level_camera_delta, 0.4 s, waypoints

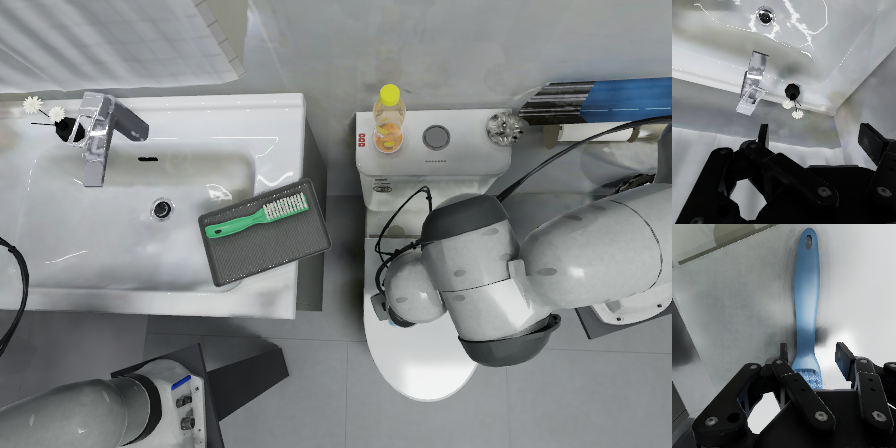R 77 1212 80, 10 97 22, 92 0 -39, 51. L -625 469 152, -17 86 47, -95 -1 -32, 87. Camera 1290, -11 97 21, 99 11 0

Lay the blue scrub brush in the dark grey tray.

R501527506500500500501 L500500500500500500501
